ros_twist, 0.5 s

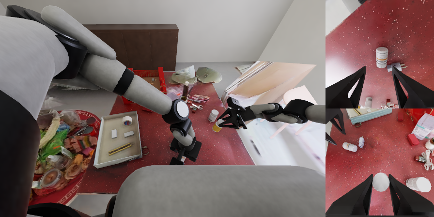R 401 -221 130, 11 73 -68, 98 -17 -2, 33. L 267 -33 86, 1 -4 -100, 50 87 -3, 57. Base. Camera 65 59 575, 69 0 -72, 0 -100 0

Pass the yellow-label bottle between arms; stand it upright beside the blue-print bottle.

right_twist: {linear: {x: -0.005, y: -0.066, z: -0.114}, angular: {x: -0.25, y: 0.05, z: 0.01}}
right_gripper: {position: 0.000}
left_twist: {linear: {x: 0.008, y: 0.005, z: -0.025}, angular: {x: 0.06, y: -0.01, z: 0.01}}
left_gripper: {position: 0.058}
cmd_vel: {linear: {x: 0.000, y: 0.000}, angular: {z: -0.003}}
